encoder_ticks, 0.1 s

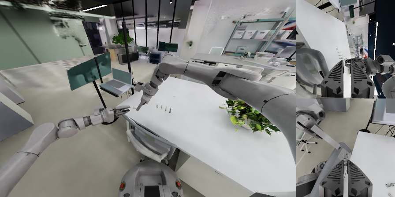R joints 30 -27 -78 -92 61 -70 30, 515 92 199, 3 46 -89, 96 -27 -11, 13. L joints 68 47 -14 -101 -125 55 1, 499 167 215, 59 -78 -22, 3 -25 97, 28. Base. Camera 53 25 667, 78 -2 -62, -2 -100 0
2390,1744,1163,1001,2742,1249,2384,13,2826,2582,1888,898,626,2677,2065,28,0,0,2048

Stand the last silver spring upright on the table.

2423,1747,1121,1014,2796,1276,2362,0,2831,2582,1885,904,612,2678,2069,30,0,0,2048
